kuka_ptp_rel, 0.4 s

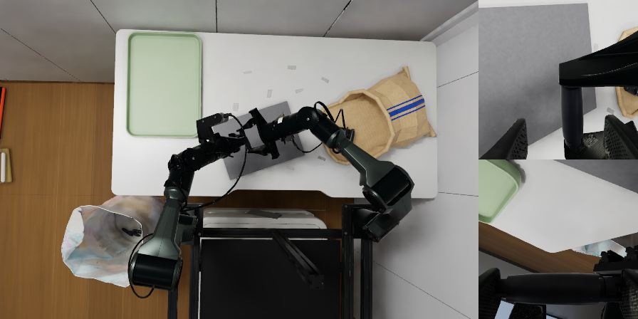R joints 40 120 -85 57 53 60, 259 112 162, -19 72 -67, -83 -48 -29, 71. L joints -9 72 -35 -52 39 10, 254 150 191, 35 -56 -75, 17 -75 64, 44. Camera 160 190 1116, 4 -6 -100, 2 -100 6

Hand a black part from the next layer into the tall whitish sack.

R: PTP_REL {A1 0.72, A2 0.45, A3 -1.29, A4 -0.43, A5 -0.07, A6 1.32}
R: GRIP(29.8)
L: PTP_REL {A1 -2.04, A2 2.36, A3 0.32, A4 -3.02, A5 -2.88, A6 2.11}
L: GRIP(44.4)
